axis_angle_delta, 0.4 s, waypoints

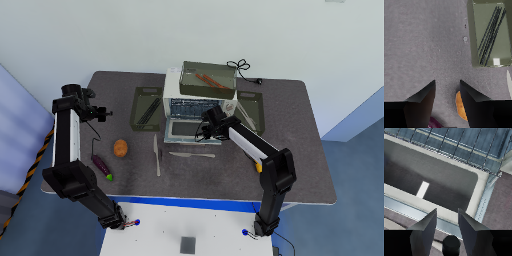R 403 -76 96, 39 21 -90, 37 -93 -5, 29. L 398 418 205, 47 -1 -88, 0 -100 0, 35. Camera -90 8 939, 52 0 -85, 4 -100 2

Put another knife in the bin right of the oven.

right position: -6.6 14.8 -1.8; rotation: -0.24 -0.42 -0.88 6.7; gripper: 3.0
left position: 0.0 0.0 0.0; rotation: 0.19 0.00 -0.98 0.1; gripper: 3.5
